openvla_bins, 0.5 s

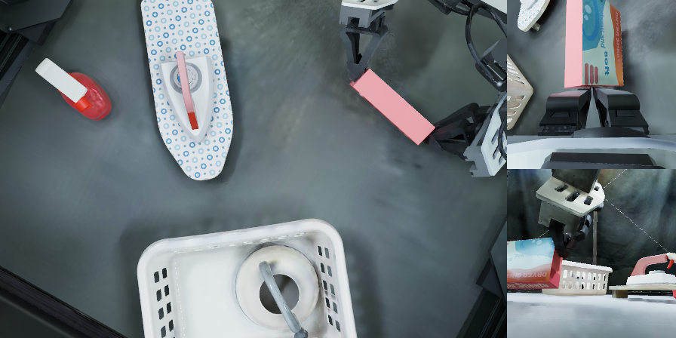R 144 -135 686, -2 87 49, 44 -43 79, 0. L 248 -46 687, -68 -1 74, 59 -61 53, 0. Camera 759, 0 -7 -100

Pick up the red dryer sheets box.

123 128 131 93 98 124 0 125 126 131 95 97 125 0
